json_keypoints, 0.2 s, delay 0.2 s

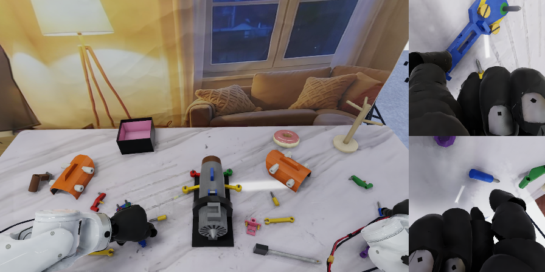R 429 -548 55, 62 -2 -79, 12 99 7, 23, tips -54 -114 190, -44 -146 199, -50 -116 104, -25 -109 113, -14 -106 108. L 379 189 52, 21 16 -97, 60 -80 0, 33, tips -24 117 209, -10 148 210, -23 116 122, -2 109 119, 11 106 111. Camera 88 -19 703, 71 2 -70, 1 -100 -2
{"right": {"points": [354.9, -545.4, 149.5, 426.4, -569.7, 53.7, 431.6, -526.7, 56.6], "thumb": [-54.2, -113.7, 189.6], "index": [-43.7, -145.7, 199.5], "middle": [-49.8, -115.8, 103.7], "ring": [-25.4, -108.7, 112.9], "little": [-14.0, -106.4, 107.5]}, "left": {"points": [354.2, 170.3, 168.3, 395.1, 167.8, 52.4, 363.1, 210.1, 52.4], "thumb": [-23.5, 116.7, 209.0], "index": [-10.3, 148.2, 210.0], "middle": [-23.3, 116.2, 121.6], "ring": [-2.4, 109.3, 119.1], "little": [11.3, 105.9, 111.3]}}

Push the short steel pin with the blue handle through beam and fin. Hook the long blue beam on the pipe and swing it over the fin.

{"right": {"points": [353.1, -549.1, 141.1, 423.5, -575.4, 44.7, 429.5, -529.5, 47.7], "thumb": [-53.8, -114.0, 189.4], "index": [-43.4, -145.2, 199.2]}, "left": {"points": [354.3, 170.4, 168.4, 396.1, 166.7, 52.6, 362.5, 211.1, 52.5], "thumb": [-23.3, 116.9, 208.9], "index": [-10.1, 147.8, 209.8]}}
